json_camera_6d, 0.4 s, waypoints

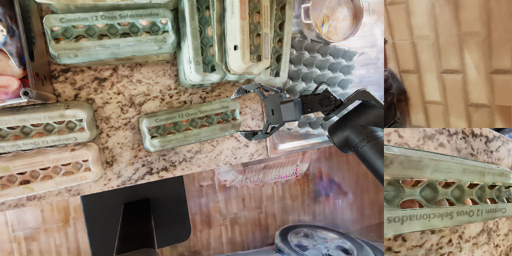R 107 -35 684, -83 12 54, -20 -98 -9, 95. L -513 -131 294, 10 -96 24, 96 16 24, 95. Camera 694, 23 4 -97
{"right": {"position": [0.107, -0.035, 0.684], "rotation": [-0.513, 0.182, -0.839, -0.200, -0.976, -0.090], "gripper": 0.095}, "left": {"position": [-0.513, -0.131, 0.294], "rotation": [0.271, -0.211, -0.939, 0.958, 0.157, 0.241], "gripper": 0.095}}

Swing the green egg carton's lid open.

{"right": {"position": [0.105, -0.034, 0.683], "rotation": [-0.512, 0.183, -0.839, -0.205, -0.975, -0.088], "gripper": 0.095}, "left": {"position": [-0.513, -0.131, 0.294], "rotation": [0.271, -0.211, -0.939, 0.958, 0.157, 0.241], "gripper": 0.095}}
